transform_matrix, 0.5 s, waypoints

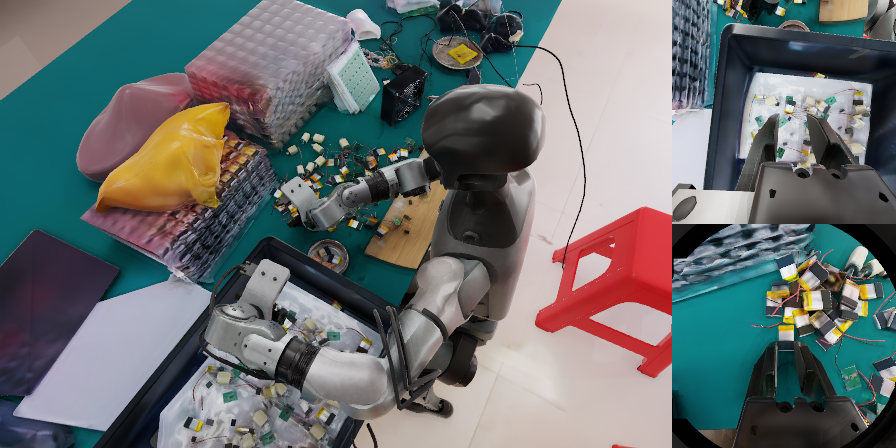R 343 -25 12, 52 -25 -81, -43 -91 0, 17. L 258 231 149, -3 -50 -86, -100 5 0, 30. Camera 62 418 867, 20 -47 -86, -92 -40 0
right matrix: 0.738 -0.425 0.524 0.343 -0.345 -0.905 -0.248 -0.025 0.580 0.002 -0.815 0.012; gripper: 0.017
left matrix: -0.037 -0.999 -0.027 0.258 -0.863 0.045 -0.504 0.231 0.504 0.005 -0.864 0.149; gripper: 0.030

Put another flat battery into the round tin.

right matrix: 0.791 -0.276 0.545 0.327 -0.221 -0.961 -0.167 -0.017 0.570 0.012 -0.821 0.036; gripper: 0.003
left matrix: -0.038 -0.999 -0.028 0.258 -0.863 0.047 -0.504 0.231 0.504 0.005 -0.864 0.149
